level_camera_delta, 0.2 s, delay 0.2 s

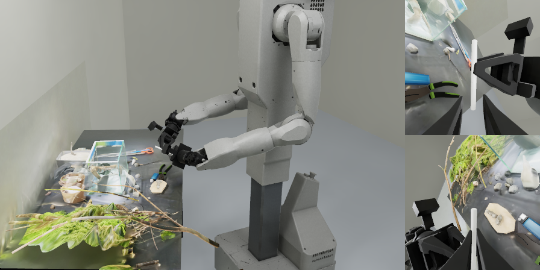R -183 731 1829, -25 36 -90, -47 76 44, 6. L -142 751 1812, -59 17 79, 36 -82 44, 26. Base. Camera 887, 0 34 94, 100 0 0

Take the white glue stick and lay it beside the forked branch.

R503500497499499500494 L495501509500499500474 B500500500
